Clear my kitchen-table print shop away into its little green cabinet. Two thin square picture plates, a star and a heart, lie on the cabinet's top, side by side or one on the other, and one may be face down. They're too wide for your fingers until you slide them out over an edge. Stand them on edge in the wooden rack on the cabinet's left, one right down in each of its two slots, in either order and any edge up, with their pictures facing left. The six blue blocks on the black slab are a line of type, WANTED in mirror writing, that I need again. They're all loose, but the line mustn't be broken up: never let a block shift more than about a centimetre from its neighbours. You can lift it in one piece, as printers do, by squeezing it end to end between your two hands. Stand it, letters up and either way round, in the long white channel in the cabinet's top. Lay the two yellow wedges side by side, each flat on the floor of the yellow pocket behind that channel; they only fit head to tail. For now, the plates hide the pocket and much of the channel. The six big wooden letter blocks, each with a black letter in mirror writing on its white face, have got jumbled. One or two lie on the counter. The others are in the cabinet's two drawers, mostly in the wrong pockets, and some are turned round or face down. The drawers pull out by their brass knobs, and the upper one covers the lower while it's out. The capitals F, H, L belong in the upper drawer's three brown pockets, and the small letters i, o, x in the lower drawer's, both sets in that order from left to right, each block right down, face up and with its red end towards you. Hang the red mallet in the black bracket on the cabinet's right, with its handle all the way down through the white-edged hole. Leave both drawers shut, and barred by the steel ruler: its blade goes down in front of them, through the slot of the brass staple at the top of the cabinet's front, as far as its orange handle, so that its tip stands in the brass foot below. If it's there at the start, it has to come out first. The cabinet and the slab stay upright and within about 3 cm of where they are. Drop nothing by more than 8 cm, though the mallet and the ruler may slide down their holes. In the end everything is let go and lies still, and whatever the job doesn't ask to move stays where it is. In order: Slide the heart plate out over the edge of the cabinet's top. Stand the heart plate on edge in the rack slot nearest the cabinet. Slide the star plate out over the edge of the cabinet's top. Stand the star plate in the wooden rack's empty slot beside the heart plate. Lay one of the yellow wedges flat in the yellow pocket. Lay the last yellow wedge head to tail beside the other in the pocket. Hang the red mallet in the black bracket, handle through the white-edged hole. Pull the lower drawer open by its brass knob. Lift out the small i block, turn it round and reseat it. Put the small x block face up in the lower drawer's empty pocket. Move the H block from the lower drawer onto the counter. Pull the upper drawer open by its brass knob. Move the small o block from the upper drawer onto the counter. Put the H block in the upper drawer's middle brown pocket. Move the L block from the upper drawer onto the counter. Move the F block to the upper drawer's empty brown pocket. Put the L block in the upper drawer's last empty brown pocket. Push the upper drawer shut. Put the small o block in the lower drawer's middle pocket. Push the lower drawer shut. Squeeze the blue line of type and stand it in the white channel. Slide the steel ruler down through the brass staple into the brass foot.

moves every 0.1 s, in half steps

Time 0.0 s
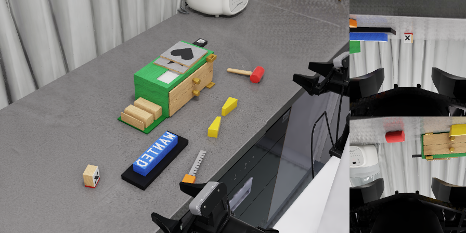C540 R591675515422506563437494423088 L498677396421513560440504420089

R486484496486496499500
R475468492471490496500
R461452491461488497500
R455440490459488498500
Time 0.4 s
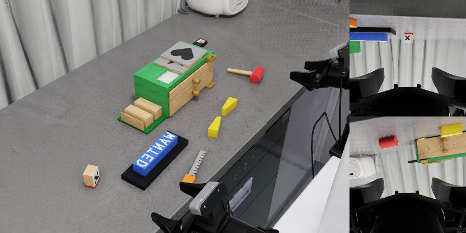C540 R587672513420518557440483422088 L498677396421513560440504420089

R448444494456490498500
R445448497455492496500
R442452499455496496500
R438456500455498496500
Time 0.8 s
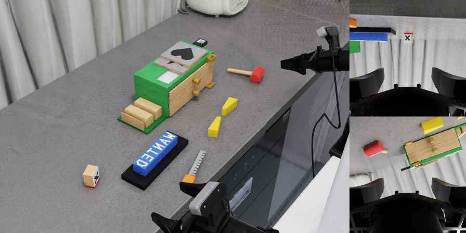C540 R578666513419535546443465426088 L498677396421513560440504420089

R434462503456504495500
R434466508457506492500
R436470514460512492500
R435472516460514492500
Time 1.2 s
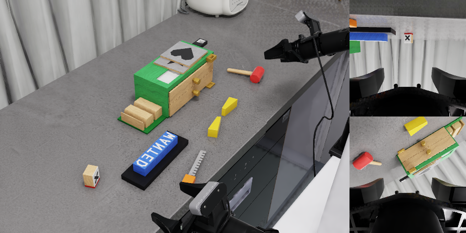C540 R567663513423551538437450441088 L498677396421513560440504420089

R433476514460516492500
R435478518462518492500
R437480521465520493500
R437480521465522493500
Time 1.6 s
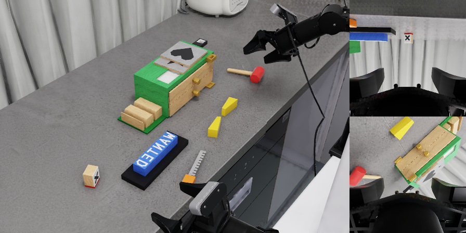C540 R555664516431565531428442462088 L498677396421513560440504420089

R438480523468526493500
R441482523468528493500
R442484525469530494500
R444482524471530496500
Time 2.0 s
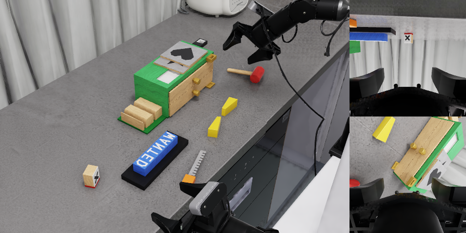C540 R542666520440575527420441487088 L498677396421513560440504420089

R447480527473532496500
R449478527476534496500
R452476527477536498500
R458474525479536500500
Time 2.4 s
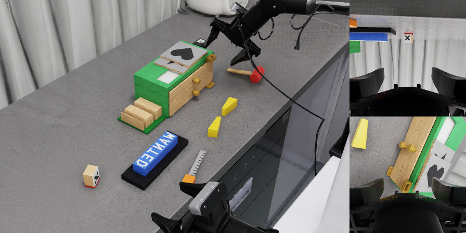C540 R530669524448582525418444513088 L498677396421513560440504420089

R479468518487526500500
R487464513491522502500
R490460513494520502500
R493456514495520504500
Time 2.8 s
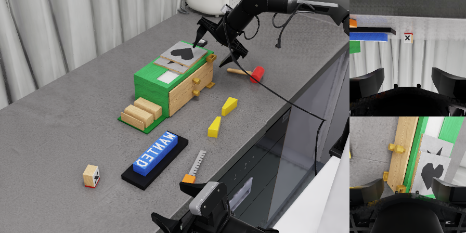C540 R523671526453585524420447530088 L498677396421513560440504420089

R499456511497518503500
R505454509500514503500
R506450508503512503500
R509448508503510503500
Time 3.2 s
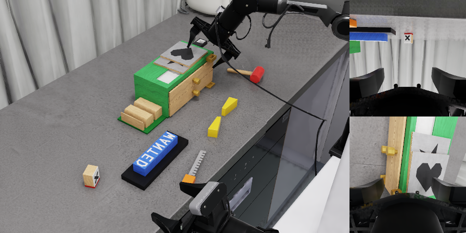C540 R520673528455586524423449538088 L498677396421513560440504420089

R511448507501510504500
R511448507501512504500
R514446507503510503500
R519444505505506503500
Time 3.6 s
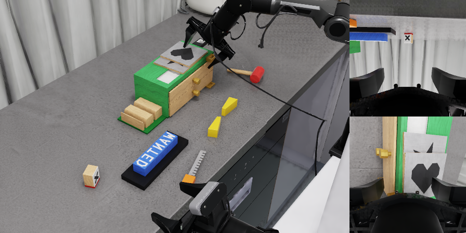C540 R517674529457587524425450544088 L498677396421513560440504420089

R524442501505502503500
R527440498508502504500
R528440500508502504500
R528442500508500504500
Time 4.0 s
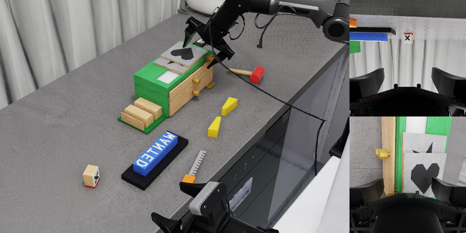C540 R517674529457587524425451545088 L498677396421513560440504420089

R528442500508500504500
R524444501507500505500
R517456501507500505500
R508476501
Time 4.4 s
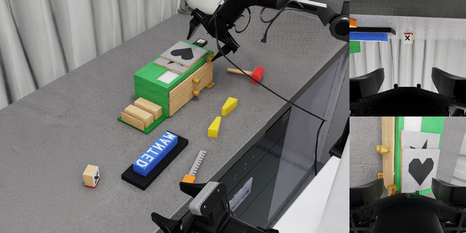C540 R520667529456585527426448543088 L498677396421513560440504420089

R504494502
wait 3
R491518502499500498500
R484534506496500498500
R478546508
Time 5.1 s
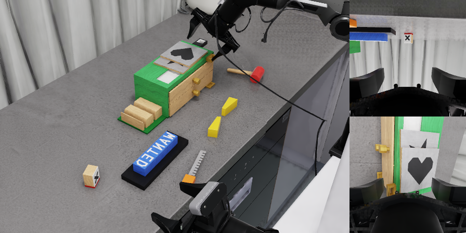C540 R519668529456585527426448543088 L498677396421513560440504420089

R476550509495500497500
R479546510495500497500
R484538509
R485528507
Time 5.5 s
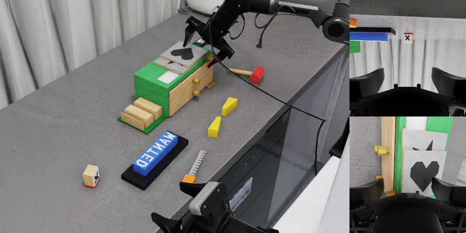C540 R517674530458587526425450543088 L498677396421513560440504420089

R487524506
R488524505494502500500
R490526506
R490526506
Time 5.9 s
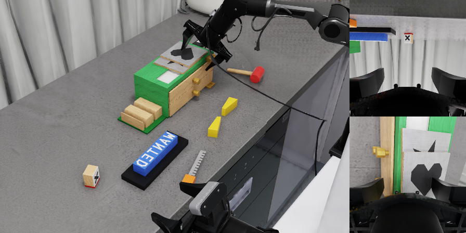C540 R515678531459587525424452544088 L498677396421513560440504420089

R491516505
R493508504
R494504502
R496504501
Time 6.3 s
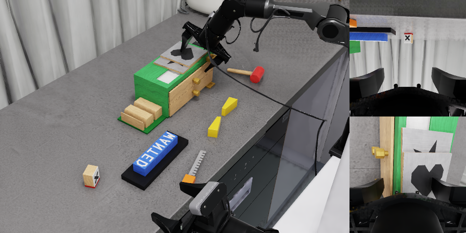C540 R515678531459587525424452544088 L498677396421513560440504420089

R497504503
R496504501
R497504503
hold
hold
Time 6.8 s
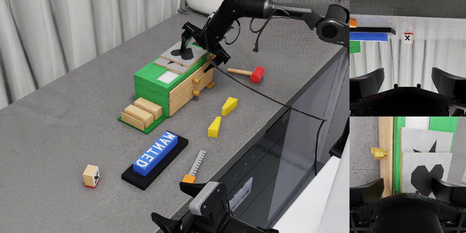C540 R515679531458588524425452545088 L498677396421513560440504420089

hold
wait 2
R518522490494502487500
R536546480488502476500
R533542480489502478500
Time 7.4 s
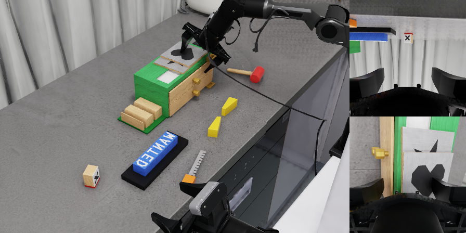C540 R515679531459588524424453545088 L498677396421513560440504420089

R531540481489502481500
R527538482489502481500
R538544476487502475500
R548548470484502472500
R553550466485502473500
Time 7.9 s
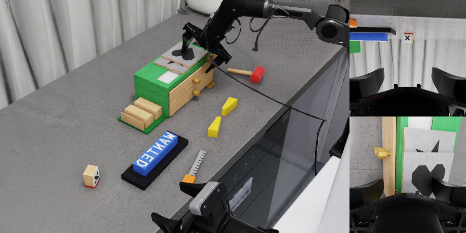C540 R516679531460589523424454546089 L498677396421513560440504420089

R557552462485502473500
R562552459487502475500
R562554459488502476500
R561554457488502476500
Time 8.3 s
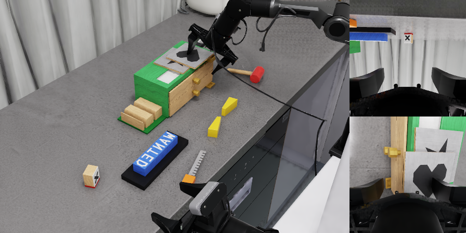C540 R520679528462590522424456547089 L498677396421513560440504420089

R559556458489502475500
R557556460489502475500
R559556461489500475500
R542548472495500481500
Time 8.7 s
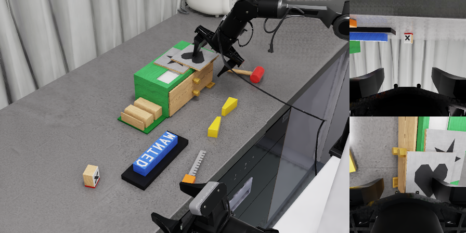C540 R525679525461590522424456548089 L498677396421513560440504420089

R524540482497498487500
R508518491501498492500
R500500494502498496500
R492482499504498502500
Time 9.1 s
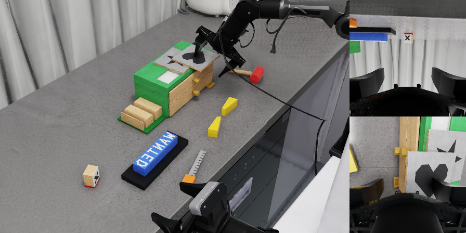C540 R525679525461589522424455548089 L498677396421513560440504420089

R483464504508498506500
R487472503507498505500
R496486501
hold
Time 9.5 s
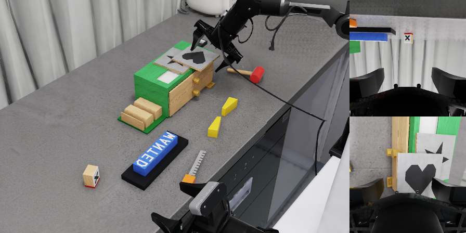C540 R522675525457587524426451546089 L498677396421513560440504420089

R502502496
R502502496
R502502496
R502502496
hold
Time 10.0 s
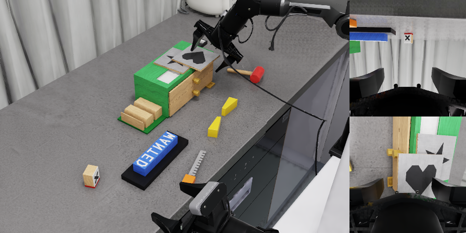C540 R523674525458587524425451545089 L498677396421513560440504420089

hold
hold
hold
R510496494502496514500
R520490486506492529500
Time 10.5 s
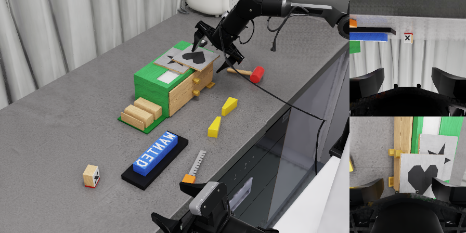C540 R524675524456586525426449544089 L498677396421513560440504420089

R524482485509490542500
R521472488511492548500
R521468490513494549500
R519466492513496549500
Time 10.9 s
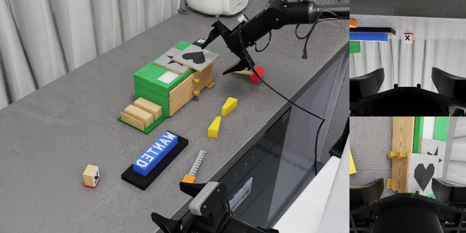C540 R529672521436572527438431538089 L498677396421513560440504420089

R519466492514498548485
R518464493516500550485
R520464493518500550475
R523462494518500550481
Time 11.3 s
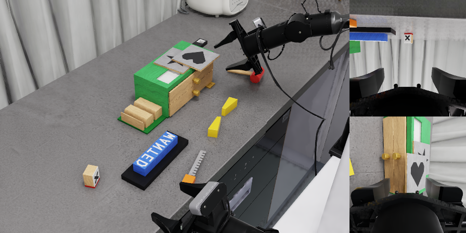C540 R534668518421553531456416531061 L498677396421513560440504420089

R526468491520502549473
R528474490520502549481
R507498499522504542485
R488514507521506534493
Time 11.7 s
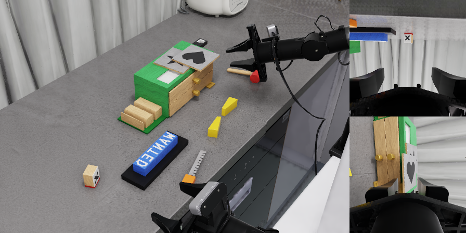C540 R538667516412532535474406522034 L498677396421513560440504420089

R479518515519508529500
R483514517513508518500
R484510518513508515500
R484510518513508513500
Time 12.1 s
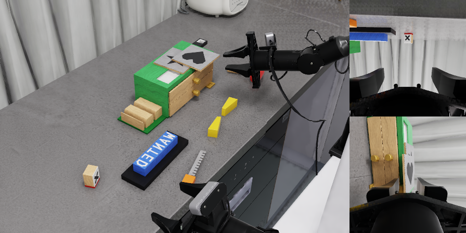C540 R535670517410523538483403517033 L498677396421513560440504420089

R486512517513508513500
R487510516513508513500
R489508517512508511500
R490508516513508510500
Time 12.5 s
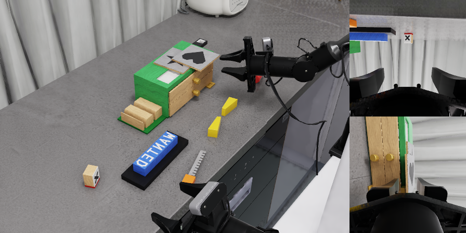C540 R533673518410518541486402513033 L498677396421513560440504420089

R490508516513506510500
R493504514512506508500
R497498513509506508500
R501494510508504506500
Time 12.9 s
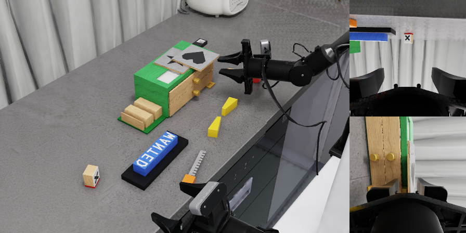C540 R531674519411516542488401510033 L498677396421513560440504420089

R502494512506504508500
R502496512505504506500
R502496512505504506500
R502494509505504506500
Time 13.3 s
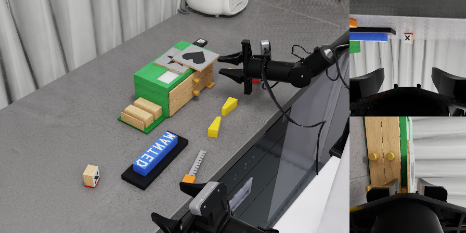C540 R531674519411514543489401509033 L498677396421513560440504420089

R501494507504504505500
R502496506
hold
hold
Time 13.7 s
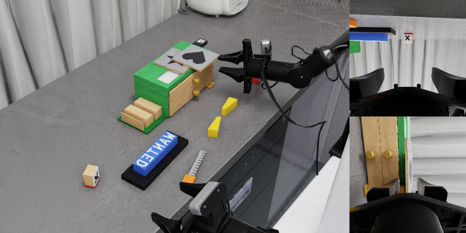C540 R532673520411512544491401508033 L498677396421513560440504420089

hold
R488500507
R478502514
R469498519
R464492517
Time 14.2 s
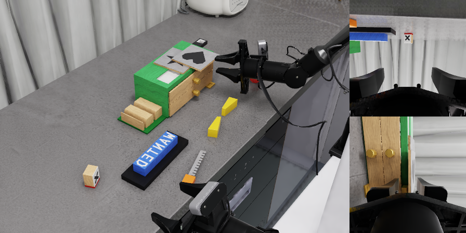C540 R529675522412513545489401508033 L498677396421513560440504420089

R465490514
R468490511
R474492509
R484490506
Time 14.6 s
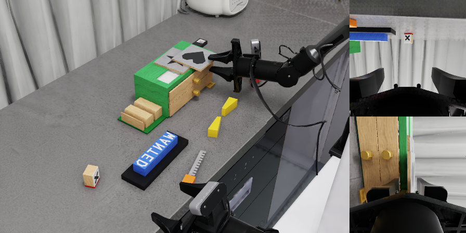C540 R525676524412513545490401508033 L498677396421513560440504420089

R485492504
R484492506
R480492507
R480490507
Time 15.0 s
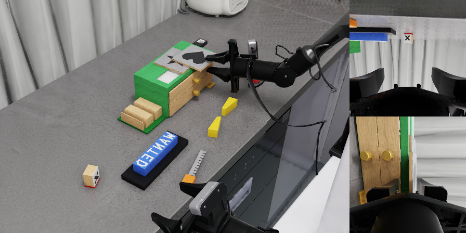C540 R523677525412513545489401508033 L498677396421513560440504420089

R484488506
R490486503
R493486501
R494484500
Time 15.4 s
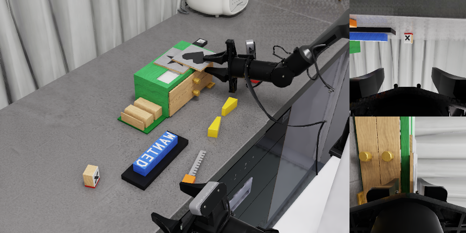C540 R521677526412513545489401508033 L498677396421513560440504420089

R494484500
R494484500
R497486500
R500492500
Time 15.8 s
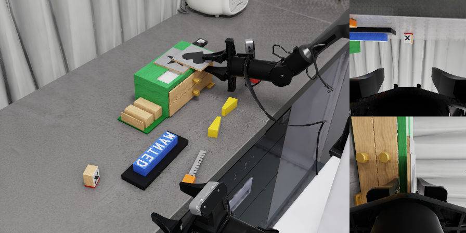C540 R521676526411513544490401508033 L498677396421513560440504420089

R500494500
R500492500
R502494499
R502496499
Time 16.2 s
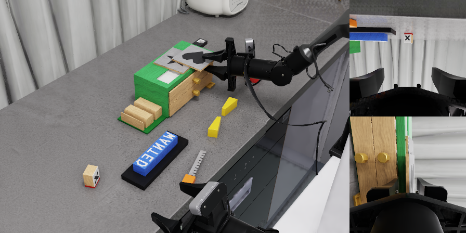C540 R521675526411512544490401508033 L498677396421513560440504420089

hold
hold
hold
R500500500500500500468
R500500500500500500468
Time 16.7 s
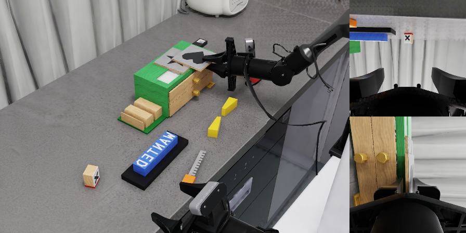C540 R521674526411511544492401508012 L498677396421513560440504420089

R500500500500500500483
R502518499498500494495
R502520499498500494495
R502520499498500494495
R502502499498500494495
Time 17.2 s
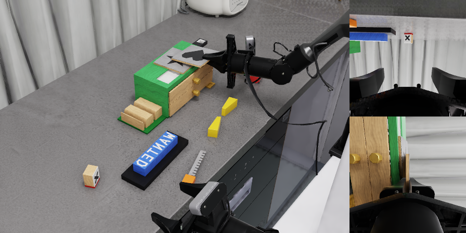C540 R520672526411509545493400507006 L498677396421513560440504420089

R502484499
R502470499
R500458500
R500462500
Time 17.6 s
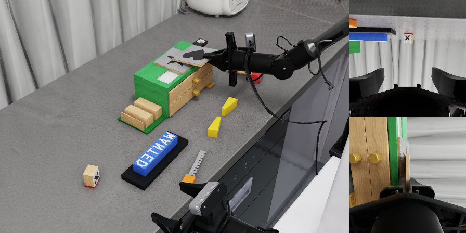C540 R521671525411515544488401509006 L498677396421513560440504420089

R500466503
R498470504505502506495
R498470504506502508495
R498470504505502509495
